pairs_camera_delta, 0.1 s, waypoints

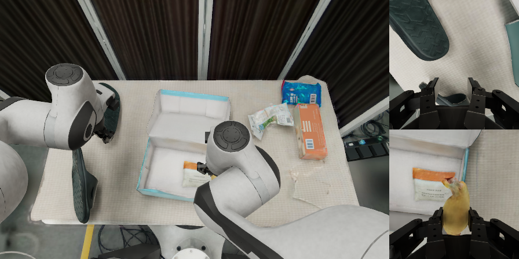R 74 137 747, 2 38 92, 100 1 -2, 34. L -315 20 774, -15 41 90, 87 49 -8, 44. Camera 903, -1 -39 -92

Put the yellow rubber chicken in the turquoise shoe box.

R: position x=-60 y=-16 z=+40 rotation rx=-0.3 ry=+2.6 rz=+6.7 grip=-33 | L: position x=-1 y=+0 z=+0 rotation rx=-0.1 ry=-0.5 rz=+0.0 grip=+1
